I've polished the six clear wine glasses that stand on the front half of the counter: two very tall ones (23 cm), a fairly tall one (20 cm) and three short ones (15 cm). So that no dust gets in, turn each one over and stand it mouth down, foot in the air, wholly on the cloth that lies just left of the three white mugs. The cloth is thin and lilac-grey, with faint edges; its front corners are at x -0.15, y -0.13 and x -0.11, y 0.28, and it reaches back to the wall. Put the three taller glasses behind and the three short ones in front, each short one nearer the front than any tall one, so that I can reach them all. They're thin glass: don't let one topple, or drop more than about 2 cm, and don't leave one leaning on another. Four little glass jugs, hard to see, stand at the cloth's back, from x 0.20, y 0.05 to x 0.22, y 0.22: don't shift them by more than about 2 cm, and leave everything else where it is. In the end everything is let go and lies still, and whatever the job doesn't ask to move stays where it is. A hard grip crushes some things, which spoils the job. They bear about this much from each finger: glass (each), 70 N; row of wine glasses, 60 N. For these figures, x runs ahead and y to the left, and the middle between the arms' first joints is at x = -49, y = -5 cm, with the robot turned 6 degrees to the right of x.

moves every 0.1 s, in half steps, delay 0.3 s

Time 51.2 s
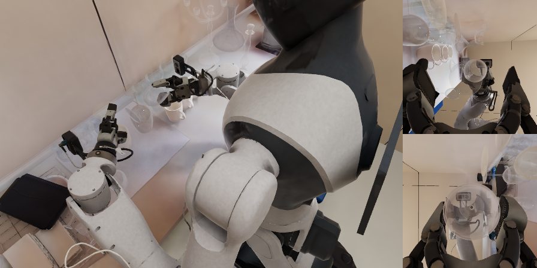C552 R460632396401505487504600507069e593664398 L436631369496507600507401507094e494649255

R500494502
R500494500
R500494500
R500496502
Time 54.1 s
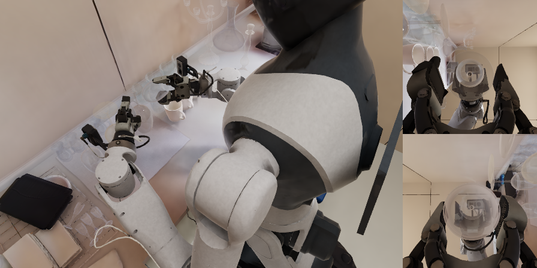C552 R460630398400500493500600500071e594665391 L444630380492501600500400501067e501654262

R513504507517498488500 L495502495496500504490
R526508513526496479500 L491504491493500507490
R549516524540484477500 L491514491482504516490
R568532532550476476500 L493522493473506525490
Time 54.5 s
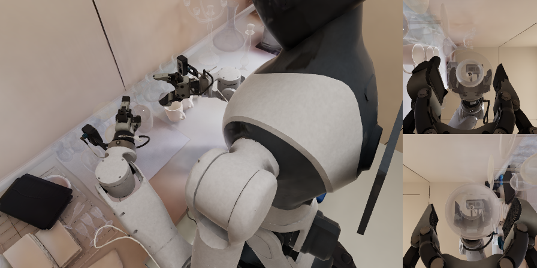C552 R461631398400503493503600503097e595664394 L444631379492501600501400501067e501654262

R582554543558470477500 L497526494466514534490
R589564540560464481500 L506530497462524539490
R593572541561464485500 L501532494463526543490
R597576539561466487500 L499534492465528542490
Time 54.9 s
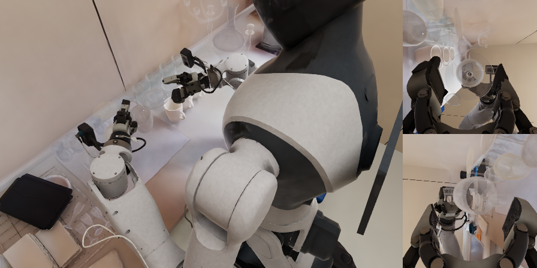C552 R472636401404522482515593532097e603658411 L443635378495516599514402516067e494650258

R601572534559466491500e599402537 L501536490467528544490
R602568530560466497500e595398519 L498534486469528546490e447456496
R606558530559468501500 L498536486471528548490e458462499
R612550525555470504500 L496534486474528549490
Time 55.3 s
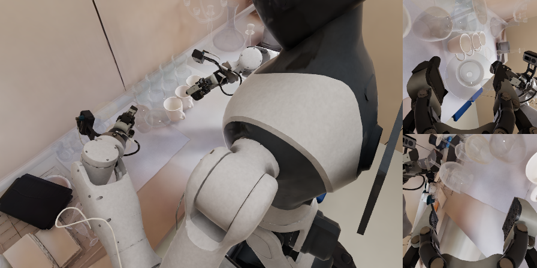C552 R490648408412539471507569572097e622640427 L444642377505541591547419534067e479640254

R613536521553470508500 L498536486476528549490
R613526521550472512500 L499538488478528551490
R604506524536476518500 L501538492482526552490
R598494525526476519500 L501536494484524550490
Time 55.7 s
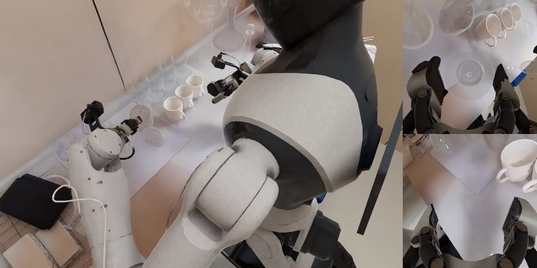C552 R511657413418547469482531593097e641623424 L443650374504560580578449535067e470632253

R573492524514478516500 L502528496487516542490
R553492522503482510500 L502520500492510535490
R526494515501488506500e509458527 L502510502497506523490
R511502507500492500500e506460532 L502506500497502510490
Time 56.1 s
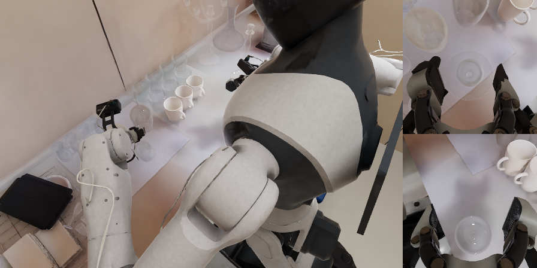C552 R531658416419545462458502591097e652621405 L443658372493570571596485524067e466627252

R504506500
R502504502
hold
hold
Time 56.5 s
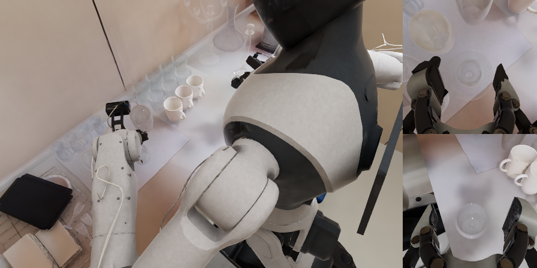C552 R536656418421541455451500587097e653617407 L443660372486571569598500521067e466627251

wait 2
R500516500 L500504500
R500530500 L500510500
R500548500 L502522500
R500562500e494500517 L502530500
R500564500e493490527 L502530500
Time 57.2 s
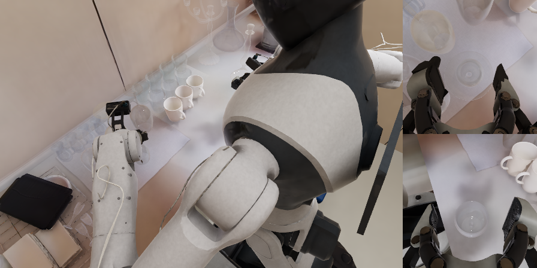C552 R537659418421542455450500587097e653617408 L443660372485571569598501521067e466627251

R502564496 L502528500
R500544498 L502520502
R498524500e495482527 L504514502
R498510502e499476524 L502506502
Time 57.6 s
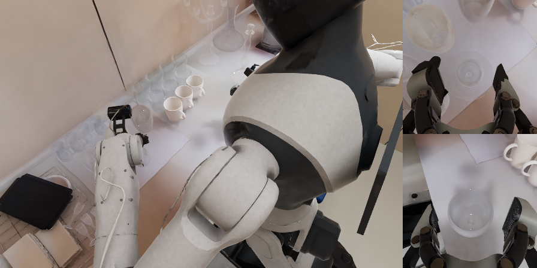C552 R536669419421541455451499587097e652618410 L443664372485571569598501521067e467627251

R504508496
hold
hold
hold
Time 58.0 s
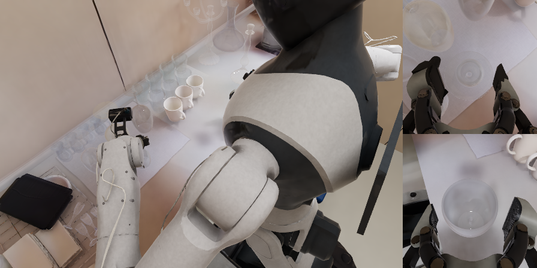C552 R536675419421542455451500587097e650616414 L443667372485571569598501521067e467628251

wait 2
R500500500500500500460 L502500500500500500529
R500500500500500500460 L502500500500500500529
R500500500500500500462e499470522 L500500500500500500522
R500500500500500500478e497462529 L500500500500500500505
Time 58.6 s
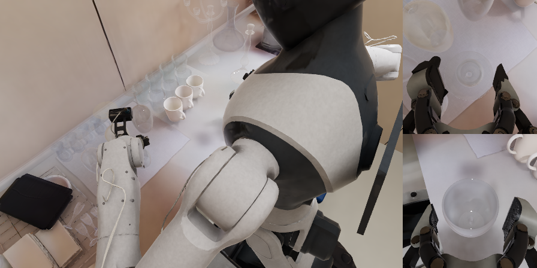C552 R536675418421542455450500587091e650616415 L443667372485571569598501521069e467628251

R504498496500500496478 L500496500
R502492498498504496478 L500494500
R494472499489510491490e502464516 L500480500
R484452498480514486490e502458518 L498466498500500498500
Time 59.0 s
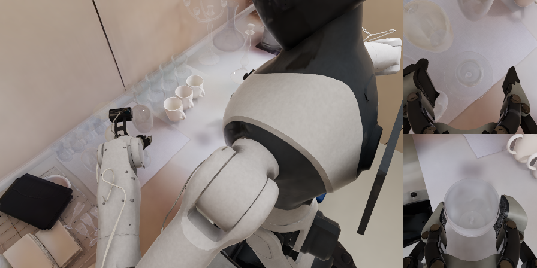C552 R536675418421542455451500587069e650612417 L443667372485571569598501521094e468628251

R461440491472518481490 L496450498505496487500
R441432491463526478490 L496444498506492479500
R422434485457528479490 L494442499510484467500
R409442482455530481490e456490568 L496440500515478454500
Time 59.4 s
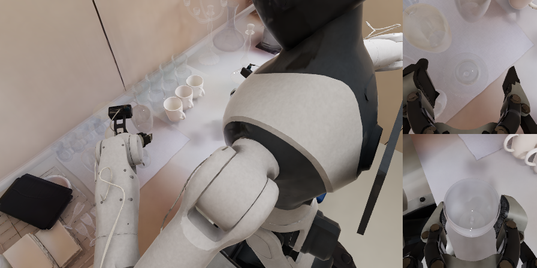C552 R535669418421544458460515590069e650608419 L444663372488571569598497521094e467628251

R403450481454530485490e443490577 L496444500518472450500
R397452482453530491490 L496448502520468447500
R395458482453532493490 L498450504524468449500e537544504
R397464480453532495490 L501450508528468450500e549554508
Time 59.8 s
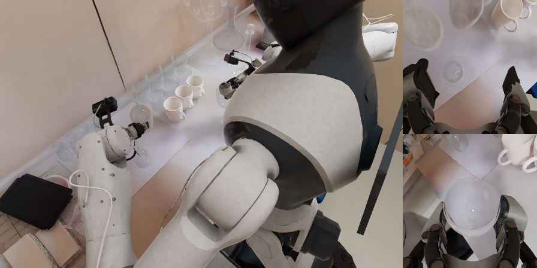C552 R519656417418543462486549586069e644604429 L444651372498567574589468531094e467628252

R399466478452532500490 L505452511532468450500
R401472477452534502490 L506454513535468454500
R403476477454534505490 L506458515537468455500
R404476473455534509490 L506462517539468455500
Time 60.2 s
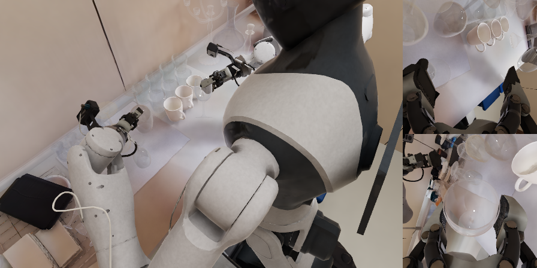C552 R497644415409530470505578562069e628598445 L445641374502552586561431540094e475637253

R410478472455536513490e343486533 L506472513541468459500
R414480470455536515490e335496517 L505480507544468461500
R436492467467528514490 L502492502540474467500
R454500467475520513490 L500500498535476474500
